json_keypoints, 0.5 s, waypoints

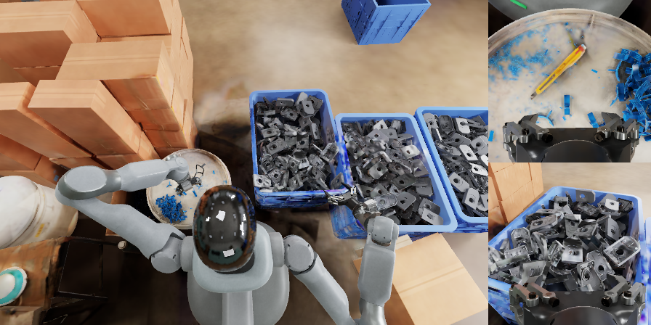R 305 -459 547, 76 30 -58, 37 -93 1, 97. L 327 249 404, 0 0 -100, -52 85 0, 97. Camera -47 -39 1570, 42 0 -91, 1 -100 0
{"right": {"points": [213.2, -495.3, 616.1, 283.0, -405.3, 546.7, 326.1, -513.6, 547.4]}, "left": {"points": [326.6, 249.7, 524.2, 296.4, 299.0, 404.0, 357.3, 199.6, 404.4]}}

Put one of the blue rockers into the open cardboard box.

{"left": {"points": [330.6, 247.6, 464.2, 317.8, 267.2, 344.2, 342.2, 227.1, 344.2]}}
